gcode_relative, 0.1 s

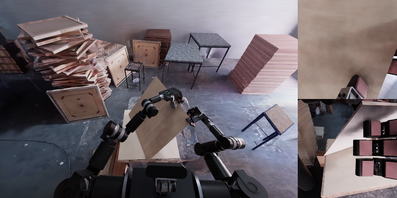R 464 -216 535, 40 90 16, 52 -8 -85, 8, tips -20 93 160, -22 105 134, -39 117 105, -36 137 82. L 608 -160 538, -44 -88 -20, -80 28 52, 14, tips -25 -100 151, -23 -120 139, -30 -139 114, -31 -157 88. Camera -63 69 1344, 67 2 -74, 4 -100 1

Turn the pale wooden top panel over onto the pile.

T1 G91 G1 X0.0 Y0.0 Z0.0 A0.0 B0.0 C0.0 S7.3
T2 G91 G1 X0.0 Y0.0 Z0.0 A0.0 B0.0 C0.0 S12.4
